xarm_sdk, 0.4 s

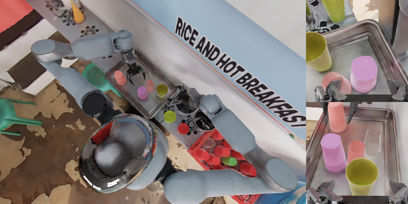R 340 78 207, -6 69 -72, 100 9 0, 91. L 255 276 185, -17 -45 -88, -93 37 -1, 78. Camera 67 -34 1142, 16 16 -98, 69 -73 -1
right.set_servo_cartesian([340.1, 77.8, 207.2, -179.9, -44.1, 95.1])
right.set_gripper_position(760)
left.set_servo_cartesian([255.0, 275.8, 184.7, -179.3, -28.6, -112.2])
left.set_gripper_position(650)

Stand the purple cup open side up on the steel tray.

right.set_servo_cartesian([335.7, 72.4, 213.8, -179.8, -45.1, 95.3])
right.set_gripper_position(770)
left.set_servo_cartesian([251.4, 274.4, 180.5, -179.9, -27.8, -114.2])
left.set_gripper_position(654)
